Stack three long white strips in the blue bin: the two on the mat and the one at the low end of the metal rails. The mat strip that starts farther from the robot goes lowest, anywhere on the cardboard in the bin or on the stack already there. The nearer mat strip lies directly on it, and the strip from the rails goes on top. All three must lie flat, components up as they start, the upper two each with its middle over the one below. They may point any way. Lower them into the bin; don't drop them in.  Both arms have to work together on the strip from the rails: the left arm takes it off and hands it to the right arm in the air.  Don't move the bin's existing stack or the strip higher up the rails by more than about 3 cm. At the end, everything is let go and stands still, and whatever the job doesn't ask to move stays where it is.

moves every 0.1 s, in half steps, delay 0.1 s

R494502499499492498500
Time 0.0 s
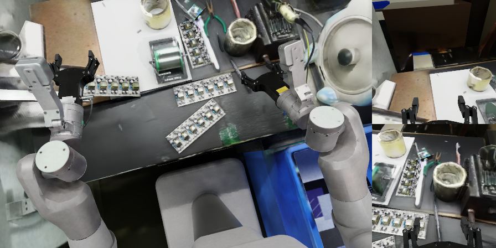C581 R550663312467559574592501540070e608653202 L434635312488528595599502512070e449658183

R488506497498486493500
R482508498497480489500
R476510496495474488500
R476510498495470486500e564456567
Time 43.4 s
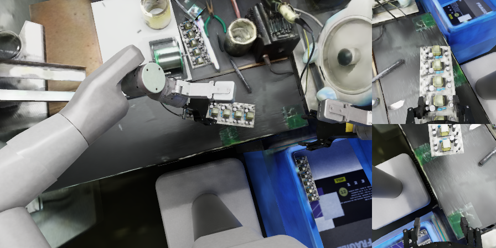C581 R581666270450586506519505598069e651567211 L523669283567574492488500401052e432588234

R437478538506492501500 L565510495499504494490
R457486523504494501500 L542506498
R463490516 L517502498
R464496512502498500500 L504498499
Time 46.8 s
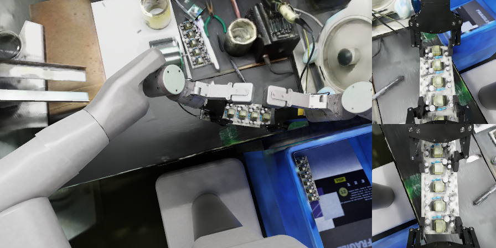C581 R557670280451587506514500599052e648597227 L534670282569572491486501401052e437592237

R500500500500500500460
hold
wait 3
L502500500500500498519
L502500500500500498519
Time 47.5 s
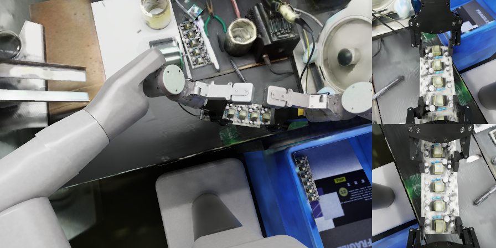C581 R557670280451587506514500599052e648597227 L534670282569572491486501401053e437592237

L500500500500500500516
L498502501500500502505
hold
hold
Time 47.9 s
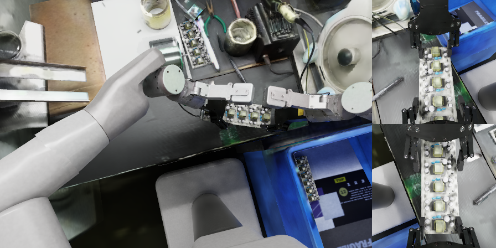C581 R558671280452587506514500599052e648596226 L534670282570571490486500401069e437592236

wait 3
R520500495 L485486503
R541502492 L472472504
R566506483498502500490 L461462507
R574508477496504499490 L461458507
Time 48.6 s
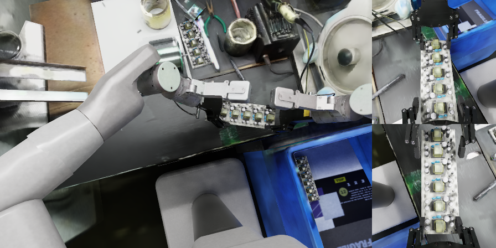C581 R563670278449586506513500599052e650589223 L529666283569572490486500401069e434590235

R564512481497504497490 L470466505
R558514473496506501490 L472468504
R562516464495508503490 L471466501
R570520459496510501490 L470464505
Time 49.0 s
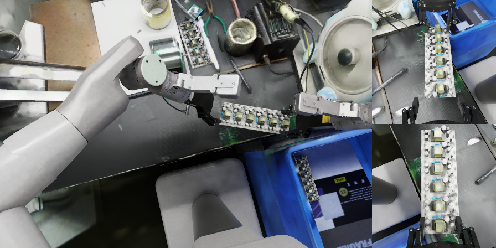C581 R575672273448585507517503598052e652576216 L523660284569572490486500401069e431586233

R565520454493510502490 L476470505
R562522449493510504490 L479474503
R558522455493512502490 L481476502e486500488
R559522453493512502490 L485480503e488502491
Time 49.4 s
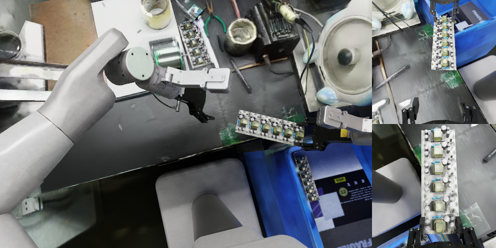C581 R584675266445583508523506597052e650566212 L519655285569572491486501401069e428584231

R557522450495512505490 L490488500
R557522450493512504490 L490492500
R557522450493512504490 L494494501
R557522450492512506490 L498496500
